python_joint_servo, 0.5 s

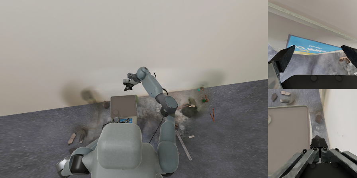R joints 15 80 -47 39 18 -17 -75, 641 52 394, -4 53 -85, 100 8 1, 0. L joints 67 -55 14 -123 -77 7 -55, 398 48 277, 68 -25 -68, 16 -87 47, 101. Camera -91 -50 1568, 54 1 -84, 2 -100 0
right.servo_j([0.268, 1.395, -0.815, 0.679, 0.320, -0.298, -1.303])
right.gripper.move(0.000)
left.servo_j([1.164, -0.967, 0.237, -2.144, -1.337, 0.129, -0.962])
left.gripper.move(0.101)

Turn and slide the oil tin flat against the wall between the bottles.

right.servo_j([0.290, 1.363, -0.860, 0.729, 0.375, -0.334, -1.283])
left.servo_j([1.158, -0.966, 0.230, -2.140, -1.345, 0.133, -0.962])
